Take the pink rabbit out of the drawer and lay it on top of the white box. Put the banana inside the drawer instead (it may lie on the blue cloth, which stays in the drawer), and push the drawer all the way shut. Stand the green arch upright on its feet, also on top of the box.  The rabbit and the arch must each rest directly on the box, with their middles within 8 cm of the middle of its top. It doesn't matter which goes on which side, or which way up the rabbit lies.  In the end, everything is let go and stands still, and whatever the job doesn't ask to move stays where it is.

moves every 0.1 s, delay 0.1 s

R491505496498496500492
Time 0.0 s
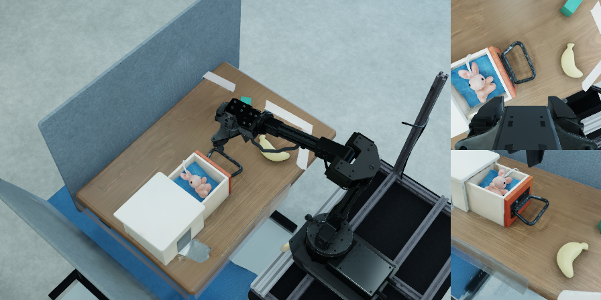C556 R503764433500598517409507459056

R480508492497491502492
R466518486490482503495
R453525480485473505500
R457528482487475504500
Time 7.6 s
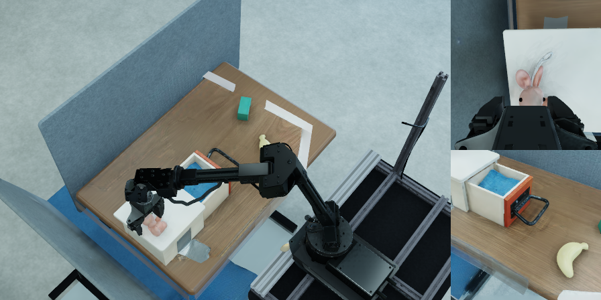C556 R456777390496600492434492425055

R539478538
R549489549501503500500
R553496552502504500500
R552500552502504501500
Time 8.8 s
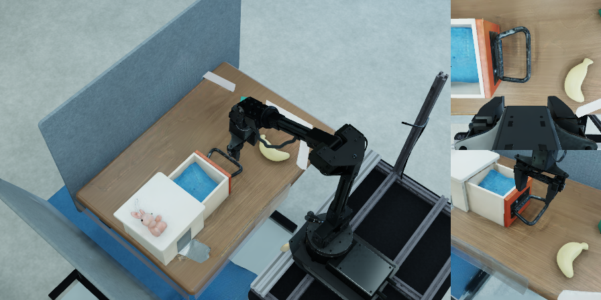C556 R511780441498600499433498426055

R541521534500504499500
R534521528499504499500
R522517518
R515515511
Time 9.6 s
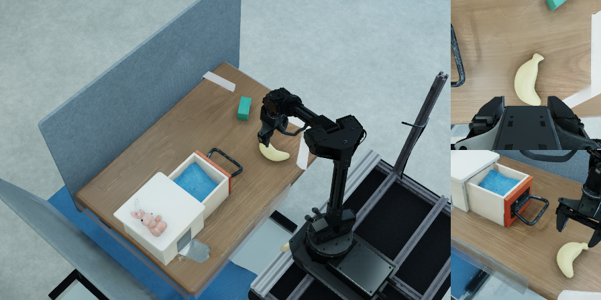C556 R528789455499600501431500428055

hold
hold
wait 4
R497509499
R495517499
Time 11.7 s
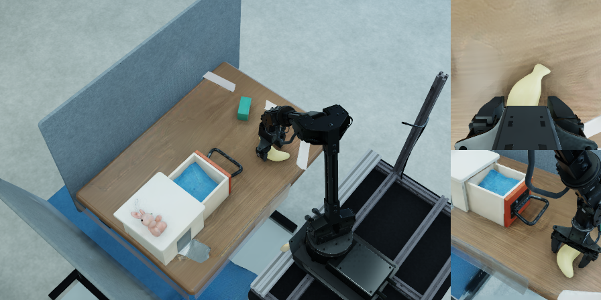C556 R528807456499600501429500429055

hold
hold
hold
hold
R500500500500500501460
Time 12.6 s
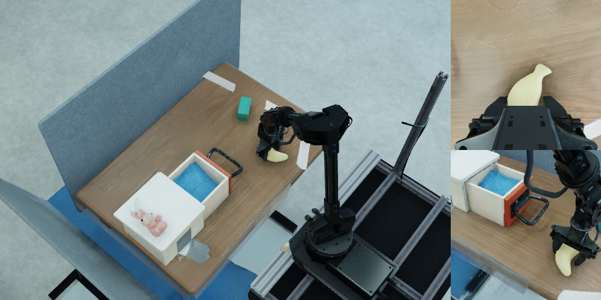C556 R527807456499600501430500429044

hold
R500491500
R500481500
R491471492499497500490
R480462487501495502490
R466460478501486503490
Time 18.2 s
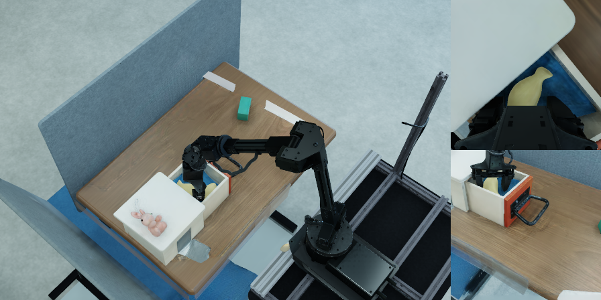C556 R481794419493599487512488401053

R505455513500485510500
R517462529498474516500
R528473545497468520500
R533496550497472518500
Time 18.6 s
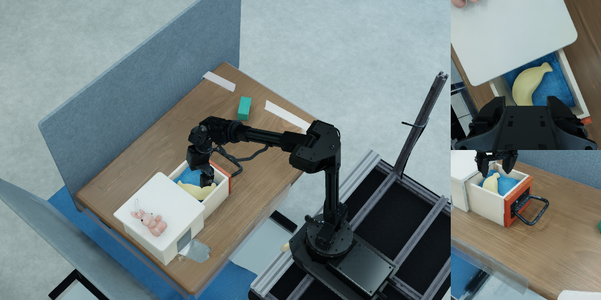C556 R484781423484597479548489413053

R531513547497476516500
R521527530497485509500
R513536517497495504500
R505529505
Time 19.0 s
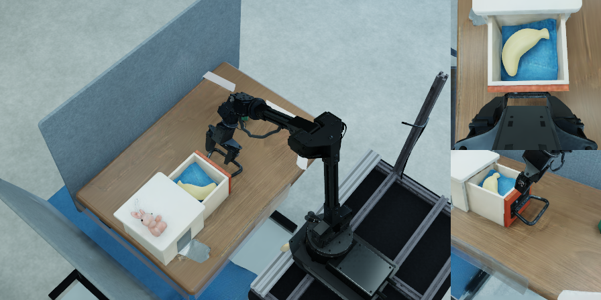C556 R494785437473591470574500433053

R502522499
R500511499
R500504500
hold
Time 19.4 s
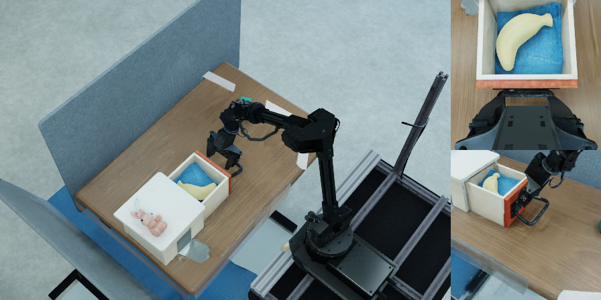C556 R494792437472591469575500433053

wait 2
R497501496
R493501492
R488500485
R482499479
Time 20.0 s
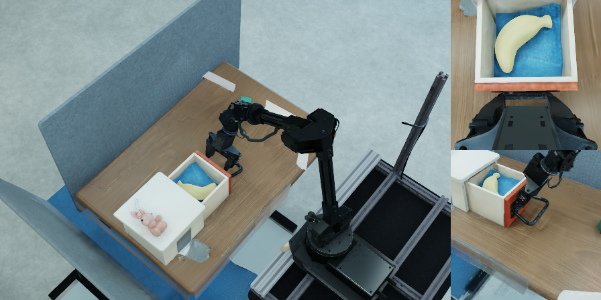C556 R493792437472591469574500433053

R477498473
R472498468
R471498466
R471498466
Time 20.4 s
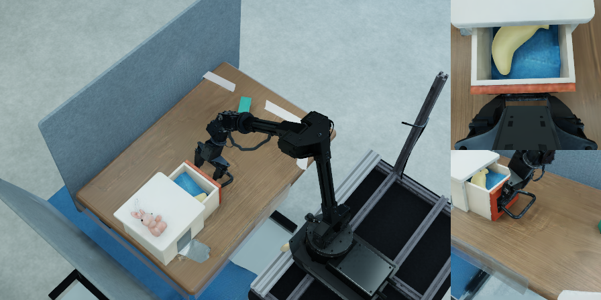C556 R485793429472591469573499432053

R474498468
R475497470
R479497474
R481497477500499501500
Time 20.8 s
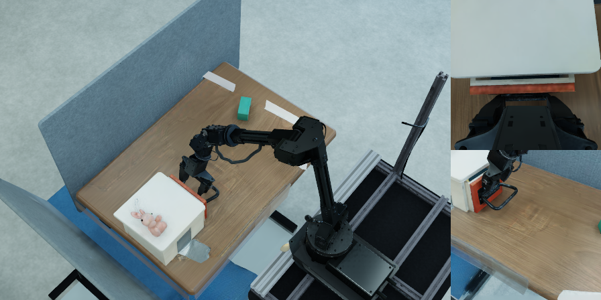C556 R477793419473591469573499432053

R484498482
R487498485
R491498491
R493498492
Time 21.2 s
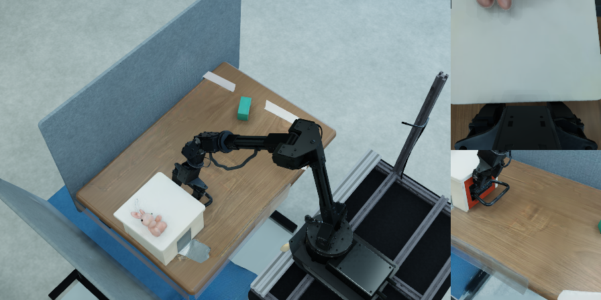C556 R474792415473591470573499432053

R493498492
R493497493
R493498492
R493498493
R493497492
R494498493
R498491499
R503485504
R512482522501498501500
R521483539503497499500
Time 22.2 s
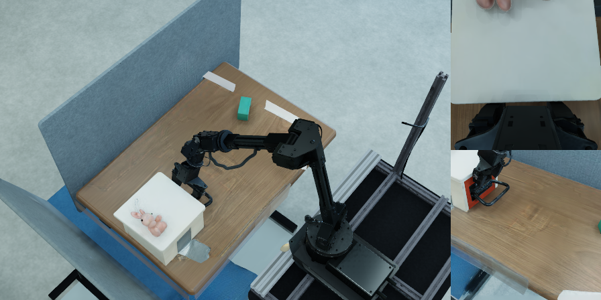C556 R474791414475591467575497434053

R528484557507494499500
R534488567509493497500
R535492569511491496500
R535494568511489495500
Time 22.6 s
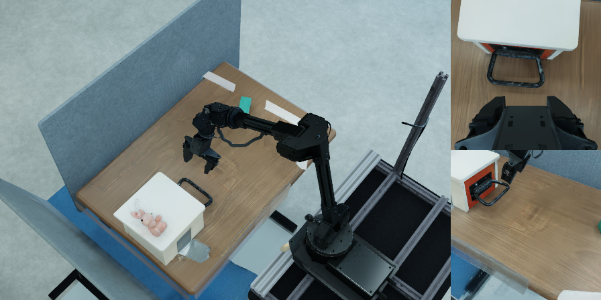C556 R484784436479595475584504446053

R536498566511489493500
R536499566512488493500
R537501565511488493500
R537502565511489493500
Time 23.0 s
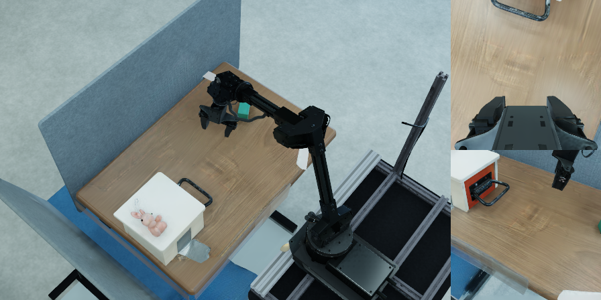C556 R495783460490599488594505465053

R537504561509491494500
R535505555507492495500
R530507546505495495500
R527509538504498496500
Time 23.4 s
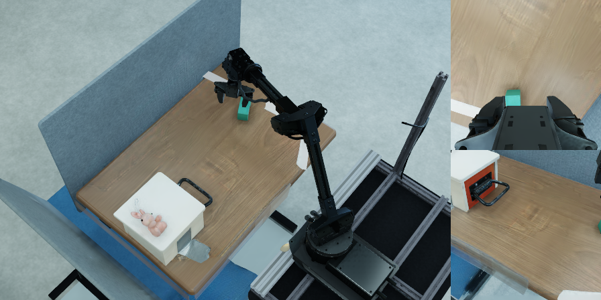C556 R504784479496600498598504479053

R520511526502498497500
R516511517
R513507508
R511502504
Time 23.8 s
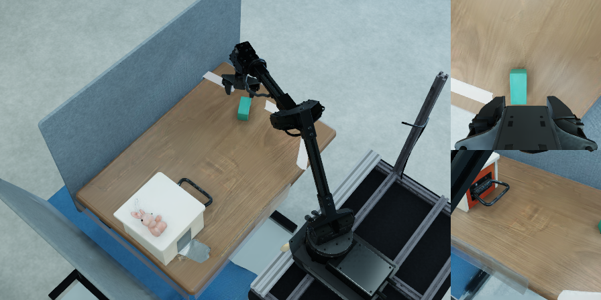C556 R508787487498600501598503482053

R510500504
R509500503
R509499503
R510500503
R507499502
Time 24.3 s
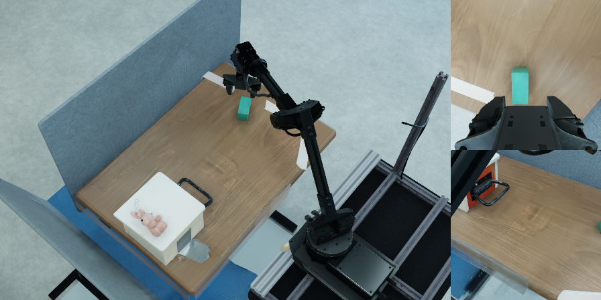C556 R509788488498600501598502481053

R504500501
hold
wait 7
R498509498
R497519496
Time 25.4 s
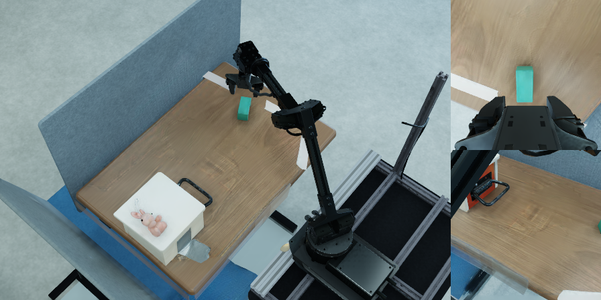C556 R511788488499600501598501481053

R497529496
R496536494498500501500
R497535495497500500500
R497531496
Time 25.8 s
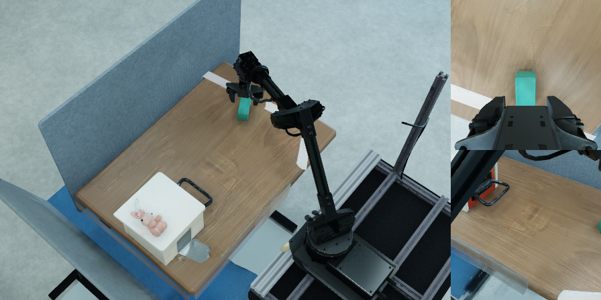C556 R511799488500600501598500481053

R498522498
R498517497
R497509498
R498504498
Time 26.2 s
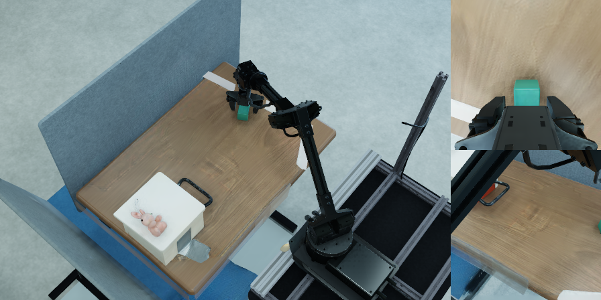C556 R511805488500600500598500481053

R498502499
R497501499
R497502498
R497502499
R498501499
hold
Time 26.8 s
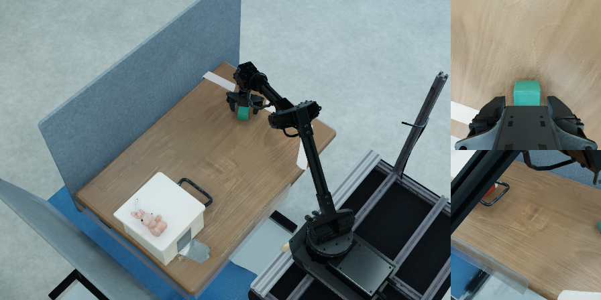C556 R511806488500600500598500481053

R498501499
R498501499
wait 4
R500500500500500500460
R500500500500500500460
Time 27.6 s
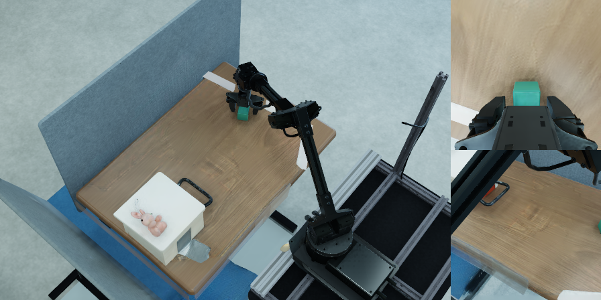C556 R511806488500600500598500481041

R500500500500500500460
R500500500500500500472
R500500500500500500472
R499500500500500500472
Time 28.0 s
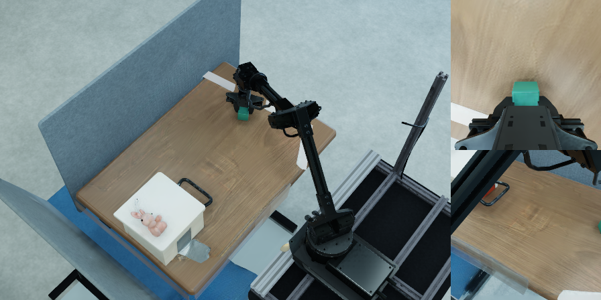C556 R511806488500600500598500481029

R500490499
R500481499
R492475486
R484471474501499501490
R474466459502495501490
R469465450502493501490
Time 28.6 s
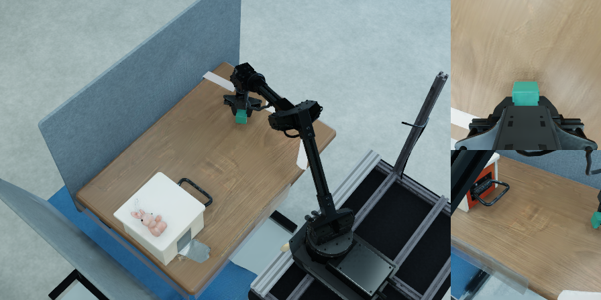C556 R508800480501600496598498480029

R468467445502491501490
R467469444502490501490
R467470444502490502490
R467472443502489502490
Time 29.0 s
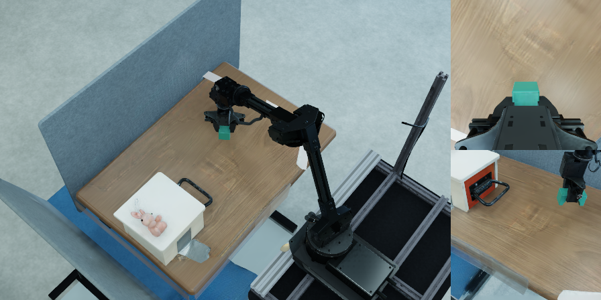C556 R496790458502600497600498490029

R468474442501488501490
R468475442501488501490
R468478440501489501490
R468479439501490501490
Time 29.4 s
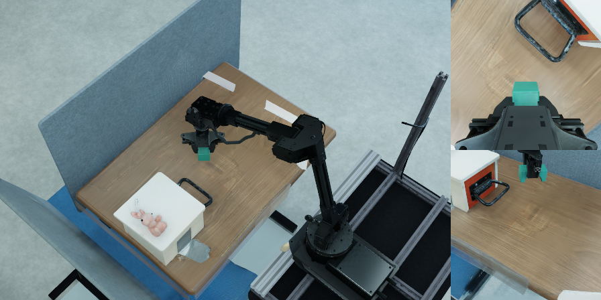C556 R484782437501600499600499503029

R469482440500491501490
R469485442500491501490
R473489450501494501490
R476495456501496501490
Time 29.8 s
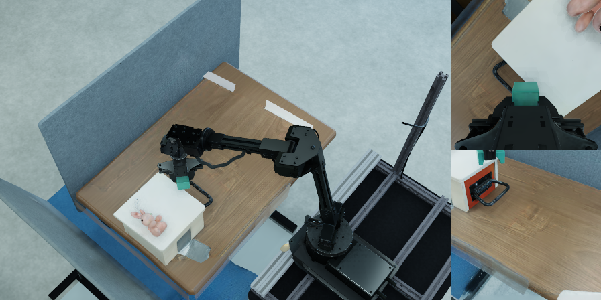C556 R471776412501600499599500513029

R485504471
R491511482
R496512493
R498512498
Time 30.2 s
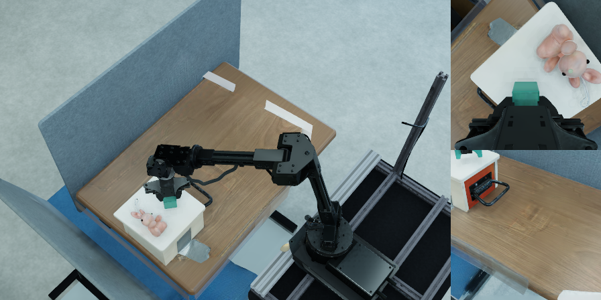C556 R467778404500600499599500515029

R500508500
R501502500
hold
hold
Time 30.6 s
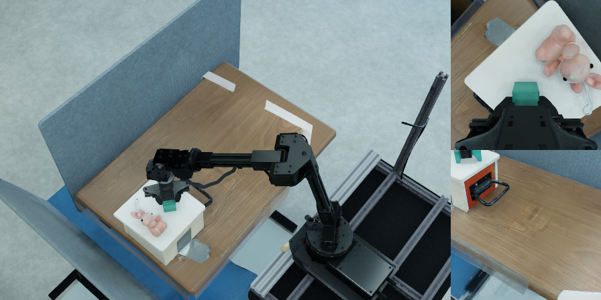C556 R466780404500600500599500515029

R500500500500500500518
R500499500500500500518
R500500500500500500516
hold
hold
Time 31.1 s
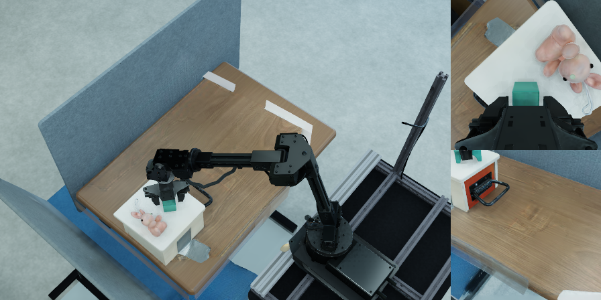C556 R466780404500600499599500515046

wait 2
R500491500
R500483500
R502468502
R501455505
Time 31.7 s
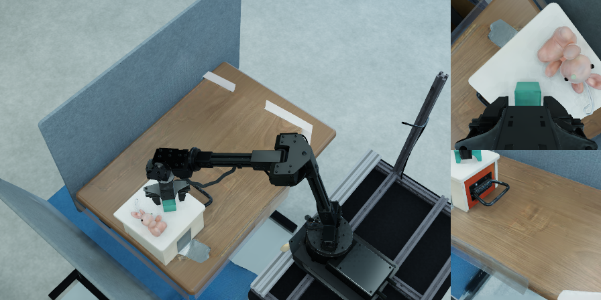C556 R467779403503600499599497515046

R506453514502500503500
R513458521503500503500
R517472526
R518480529
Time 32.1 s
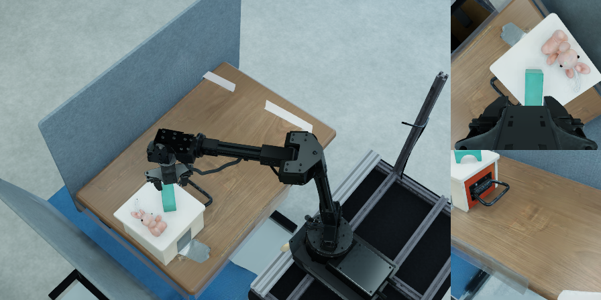C556 R470764406502600498599498517046

R515488524
R512491519
R507495511
R505497506
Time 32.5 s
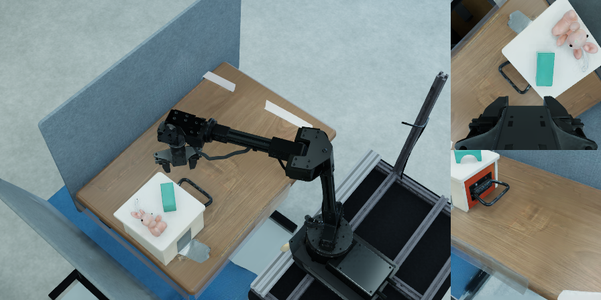C556 R474760413499600499599501516046

R503497505
R503497504
R503497504
R503497504
R502498503
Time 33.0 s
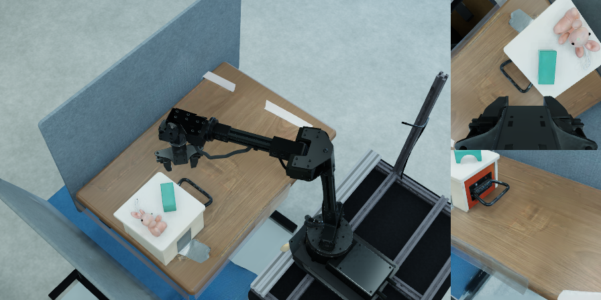C556 R474759413500600500599500516046

R501499502
hold
hold
hold
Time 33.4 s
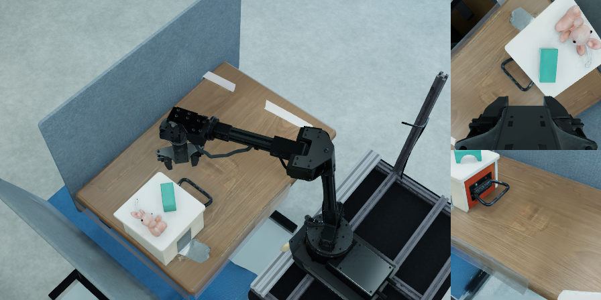C556 R475759414500600500599500516046

hold
hold
hold
hold
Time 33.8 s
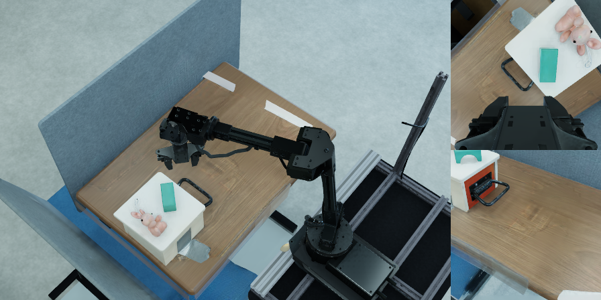C556 R475759414500600500599500516046

hold
hold
hold
hold
